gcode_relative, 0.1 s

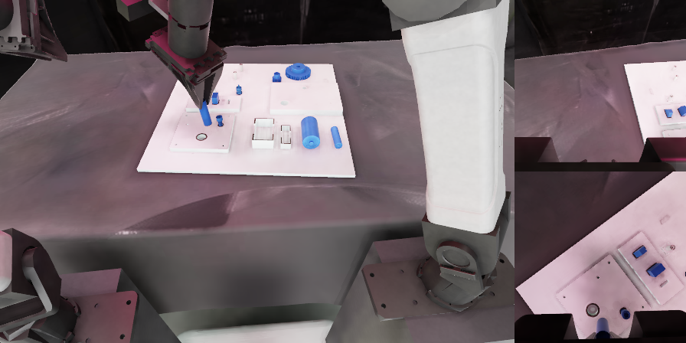R 319 57 94, 30 25 -92, 70 -71 3, 13. L 356 283 175, 78 -21 -59, -25 -97 1, 26. Camera -137 -2 393, 68 -5 -73, -10 -99 -3

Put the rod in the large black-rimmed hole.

T1 G91 G1 X0.1 Y-0.1 Z-2.0 A0.0 B0.0 C0.0 S0.0
T2 G91 G1 X0.0 Y0.0 Z0.0 A0.0 B0.0 C0.0 S26.4
